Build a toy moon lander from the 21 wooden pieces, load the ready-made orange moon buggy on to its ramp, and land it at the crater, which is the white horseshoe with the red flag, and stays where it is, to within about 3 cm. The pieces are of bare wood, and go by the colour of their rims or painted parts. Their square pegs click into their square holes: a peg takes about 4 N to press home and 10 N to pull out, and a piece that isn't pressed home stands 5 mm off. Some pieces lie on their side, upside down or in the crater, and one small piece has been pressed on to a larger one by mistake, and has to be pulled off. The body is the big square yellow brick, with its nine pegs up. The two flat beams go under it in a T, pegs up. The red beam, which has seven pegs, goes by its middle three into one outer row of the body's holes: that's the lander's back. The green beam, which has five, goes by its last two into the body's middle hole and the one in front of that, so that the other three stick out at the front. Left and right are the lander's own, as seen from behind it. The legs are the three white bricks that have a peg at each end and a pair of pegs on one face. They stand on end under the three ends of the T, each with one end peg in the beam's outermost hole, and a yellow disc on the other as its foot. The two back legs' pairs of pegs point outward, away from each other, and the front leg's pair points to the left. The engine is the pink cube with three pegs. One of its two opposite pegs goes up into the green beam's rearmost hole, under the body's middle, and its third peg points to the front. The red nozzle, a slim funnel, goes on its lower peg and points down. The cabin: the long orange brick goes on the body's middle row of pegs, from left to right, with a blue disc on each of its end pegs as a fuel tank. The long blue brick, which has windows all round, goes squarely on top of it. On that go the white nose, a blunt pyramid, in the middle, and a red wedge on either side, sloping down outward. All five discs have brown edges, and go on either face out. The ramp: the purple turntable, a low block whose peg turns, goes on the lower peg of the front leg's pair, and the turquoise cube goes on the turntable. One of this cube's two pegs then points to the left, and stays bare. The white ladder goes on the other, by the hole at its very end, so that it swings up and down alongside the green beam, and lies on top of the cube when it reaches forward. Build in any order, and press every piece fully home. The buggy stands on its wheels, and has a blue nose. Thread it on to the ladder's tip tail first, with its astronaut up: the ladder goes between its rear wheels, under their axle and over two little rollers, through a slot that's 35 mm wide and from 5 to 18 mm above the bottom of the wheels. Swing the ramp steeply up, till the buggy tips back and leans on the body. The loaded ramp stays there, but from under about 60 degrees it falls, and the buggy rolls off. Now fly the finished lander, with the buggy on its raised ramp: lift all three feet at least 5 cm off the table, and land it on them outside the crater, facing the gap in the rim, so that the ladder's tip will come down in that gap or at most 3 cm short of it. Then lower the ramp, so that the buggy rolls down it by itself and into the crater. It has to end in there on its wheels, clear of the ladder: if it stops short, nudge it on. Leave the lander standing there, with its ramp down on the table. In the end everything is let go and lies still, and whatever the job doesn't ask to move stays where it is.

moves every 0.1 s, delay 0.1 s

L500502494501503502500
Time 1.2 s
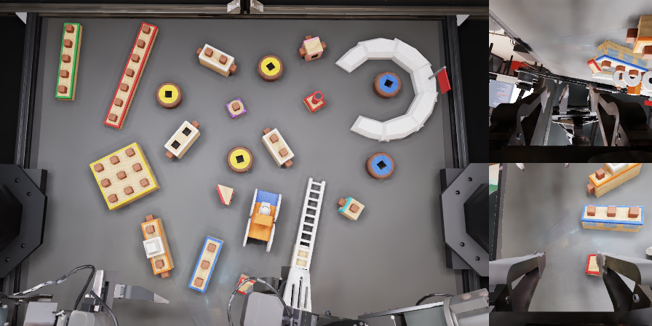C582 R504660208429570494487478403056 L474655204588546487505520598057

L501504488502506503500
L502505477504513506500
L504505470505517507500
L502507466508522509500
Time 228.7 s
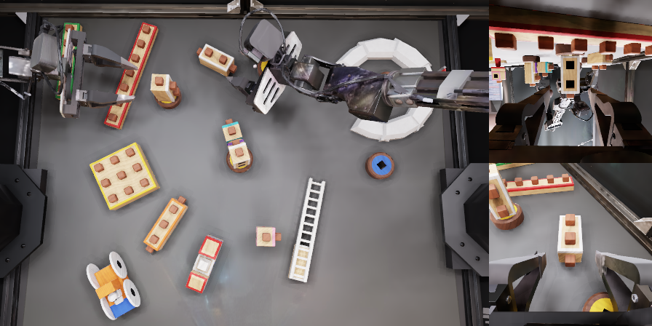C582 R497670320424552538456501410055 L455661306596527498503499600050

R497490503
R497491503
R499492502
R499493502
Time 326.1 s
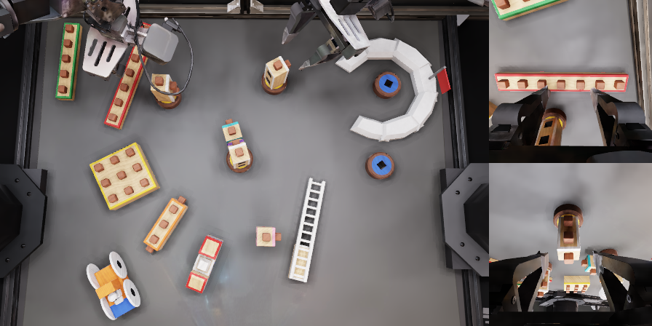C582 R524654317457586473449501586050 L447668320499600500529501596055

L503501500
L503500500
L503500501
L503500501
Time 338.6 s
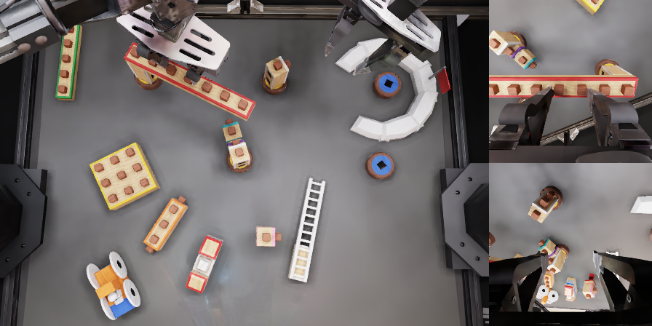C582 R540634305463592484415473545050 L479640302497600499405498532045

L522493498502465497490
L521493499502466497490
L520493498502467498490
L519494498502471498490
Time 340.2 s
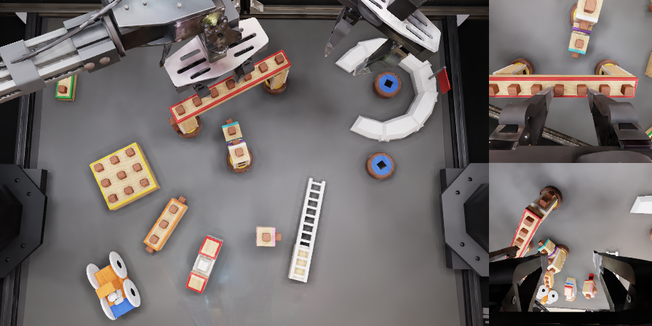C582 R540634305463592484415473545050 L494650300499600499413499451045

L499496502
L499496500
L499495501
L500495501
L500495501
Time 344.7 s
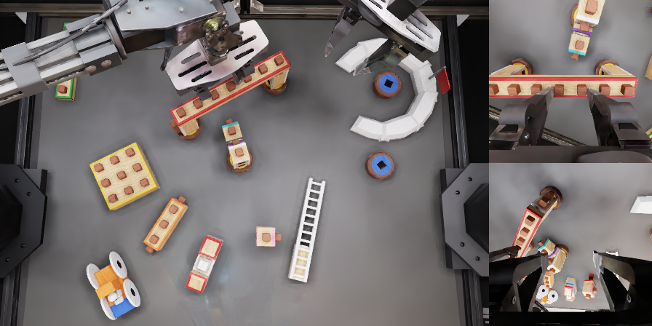C582 R540634305463592484415473545050 L494652299499600500414499450045

L494510498
L494510498
L493511497498499502490
L494510498
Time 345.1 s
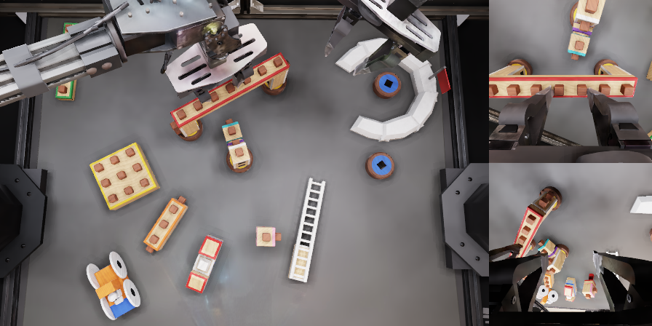C582 R540634305463592484415473545050 L493653299499600500414499449045

L495508500
L495508499
L494508499
L495508499
L494508498
L494508499
L494508499
L494508499
L494508499
L495508498
L494508499
L494508499
L494508499
L495508499
L495508499
L494508499
L495508499
L498496500499500501490
L501484502500500499490
L499474503500505500490
L500464506501510499490
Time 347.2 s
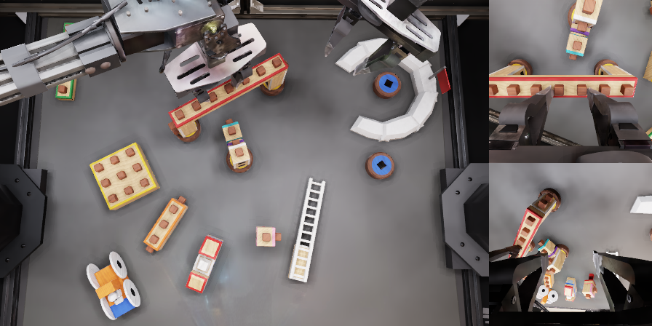C582 R540634305463592484415473545050 L493650299498600499413498451045

L497469512501520498490
L495475517501528498490
L493484521501530498490
L492489521501529498490
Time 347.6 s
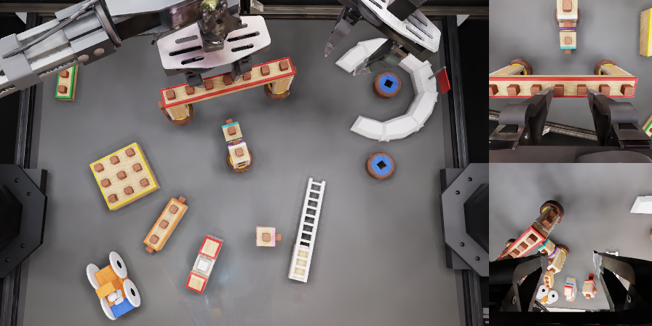C582 R540634305463592484415473545050 L491643303498600499401498486045

L493495519501526499490
L494497517501523499490
L495501515501520499490
L496504514501517499490
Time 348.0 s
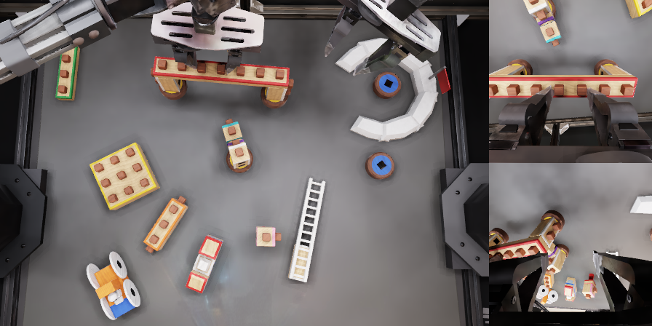C582 R540634305463592484415473545050 L489643306498600500401498514045

L497510513501512499490
L498515510501508499490
L497516507500504499490
L497516505
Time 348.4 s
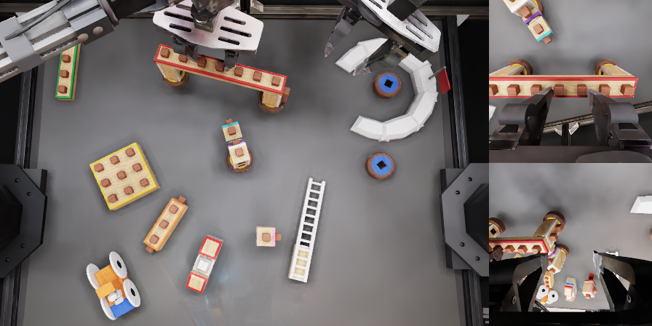C582 R540634305463592484415473545050 L489647309499600500403499526045

L497512504
L497510502
L497505503
L497502503
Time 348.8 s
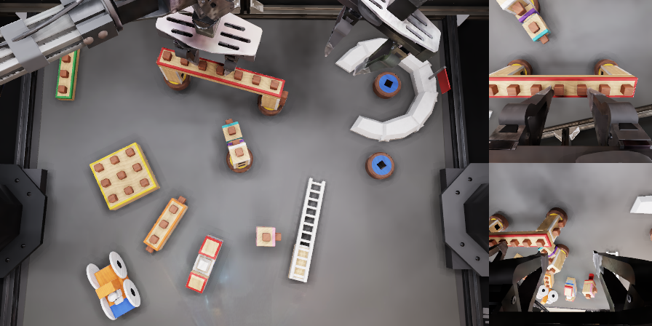C582 R540634305463592484415473545050 L489651309500600500403500526045

L497500503
L498500503
L497500503
L498500502
hold
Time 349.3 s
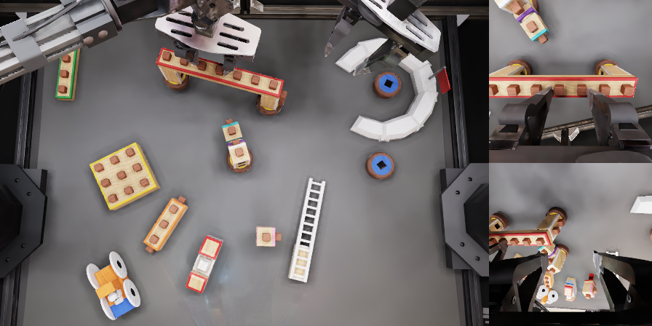C582 R540634305463592484415473545050 L488652310500600500403500526045

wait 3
L500498500
L500498500
hold
L500497500
hold
L500497500
hold
L500500501
L500503501
L500504500
L500505500
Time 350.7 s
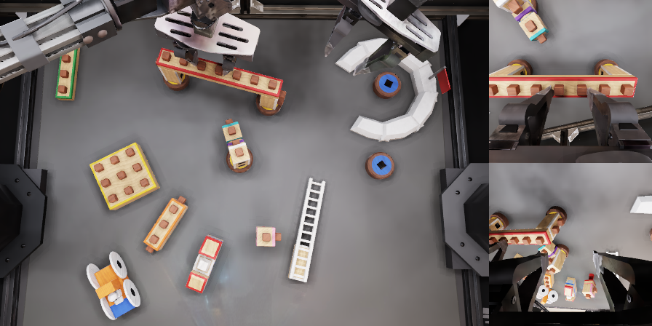C582 R540634305463592484415473545050 L488652310500600500403500526045

L500504501
hold
hold
hold
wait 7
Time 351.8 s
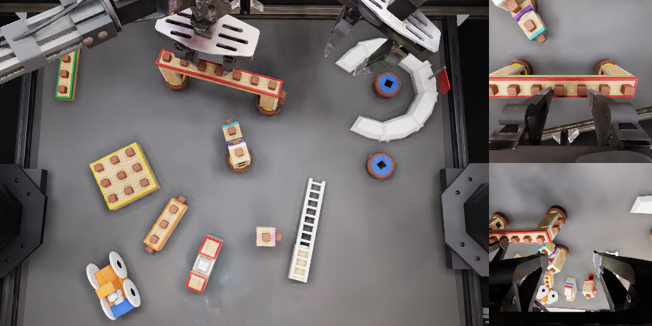C582 R540634305463592484415473545050 L488653310500600500403500526045

L499502500
hold
L500501500500499500514
L499502500499499501509
L499501500500499500508
hold
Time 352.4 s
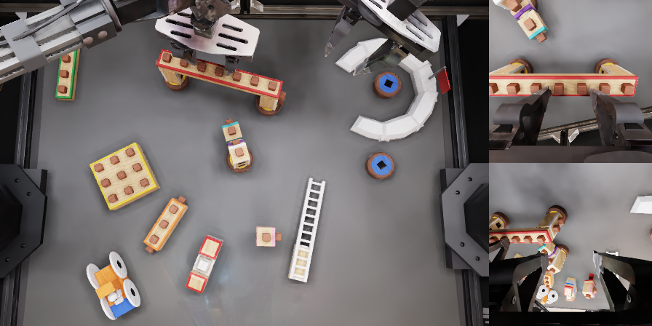C582 R540634305463592484415473545050 L488653310500600500403500525053

hold
L501498498
L501491499
L501485499
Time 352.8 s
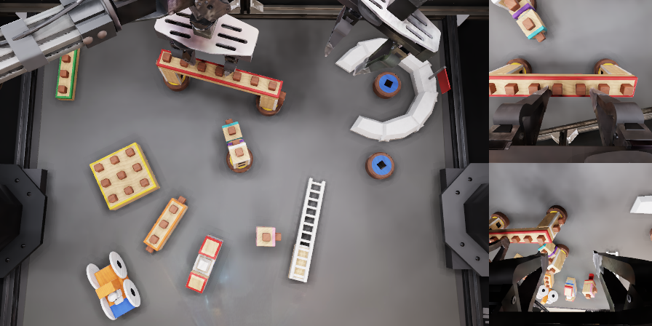C582 R540634305463592484415473545050 L487653310499600500403499525053

L499473494499504500500
L496465488499507501500
L484472471498517502500
L474484455496526503500
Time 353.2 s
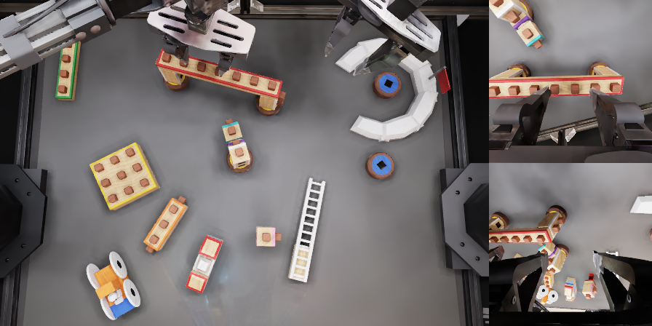C582 R540634305463592484415473545050 L484646307496600497406497533053

L465499445495530505500
L462509445494530506500
L458514448494528506500
L455515451493527505500
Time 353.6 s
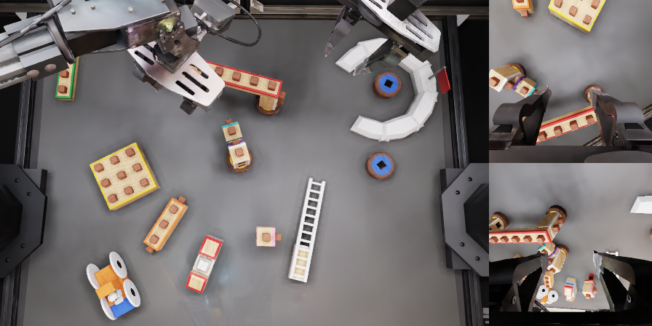C582 R540634305463592484415473545050 L468648287487599492426496568053

L453517454493526505500
L451519457493525505500
L457523463494521505500
L463526470495517504500
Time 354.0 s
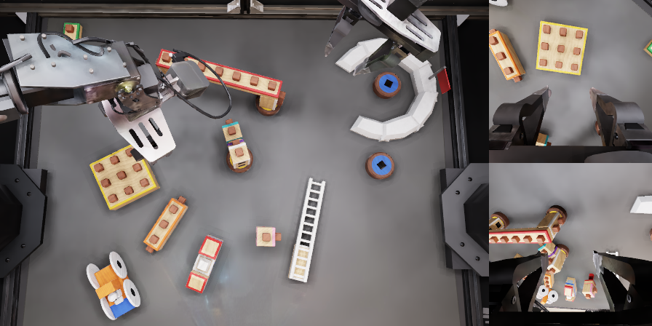C582 R540634305463592484415473545050 L454653275480597490446498584053

L476528480496510502500
L485530488498505501500
L492526493
L494522494
